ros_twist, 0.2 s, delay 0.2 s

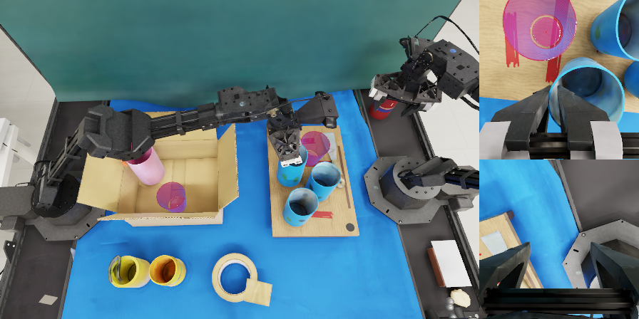R 163 -410 183, 9 -3 -100, -34 -94 0, 59. L 72 -143 167, 2 -34 -94, -100 -7 0, 4. Camera -283 -5 817, 45 -1 -89, -4 -100 -1

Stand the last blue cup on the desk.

right_twist: {linear: {x: 0.000, y: 0.000, z: 0.000}, angular: {x: 0.00, y: 0.00, z: 0.00}}
right_gripper: {position: 0.060}
left_twist: {linear: {x: 0.000, y: 0.000, z: 0.000}, angular: {x: 0.00, y: 0.00, z: 0.00}}
left_gripper: {position: 0.022}
